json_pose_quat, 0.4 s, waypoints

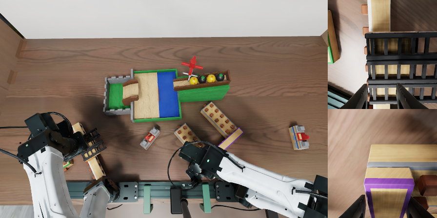R 122 -134 49, 17 -21 -96, 77 63 0, 38. L 158 361 131, 13 10 -99, 52 -86 -1, 29. Camera 60 37 806, 34 2 -94, 0 -100 -2
{"right": {"position": [0.122, -0.134, 0.049], "rotation": [0.126, 0.425, 0.895, -0.060], "gripper": 0.038}, "left": {"position": [0.158, 0.361, 0.131], "rotation": [0.028, -0.960, -0.267, -0.078], "gripper": 0.029}}

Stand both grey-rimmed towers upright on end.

{"right": {"position": [0.130, -0.128, 0.106], "rotation": [0.118, 0.453, 0.883, -0.046], "gripper": 0.037}, "left": {"position": [0.207, 0.326, 0.142], "rotation": [-0.014, -0.958, -0.279, -0.070], "gripper": 0.089}}
